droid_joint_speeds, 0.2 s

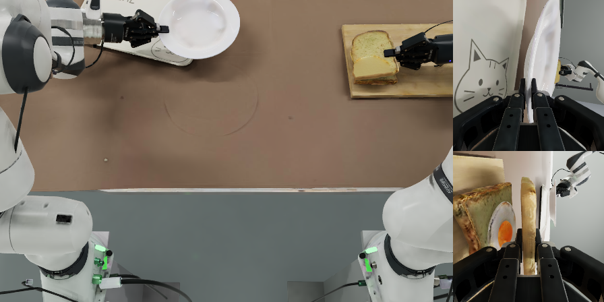R joints -10 30 -22 -116 68 78 119, 499 -411 70, 4 97 -23, 4 23 97, 15. L joints -6 20 2 -124 -89 112 53, 578 194 74, 20 -92 -33, 4 -33 94, 9. Camera -211 16 1063, 40 1 -92, 0 -100 -1

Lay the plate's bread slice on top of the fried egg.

[-0.01, 0.05, 0.01, 0.04, -0.02, 0.01, -0.02, 0.83, 0.12, 0.17, 0.10, 0.25, 0.17, -0.17, -0.07, 1.00]
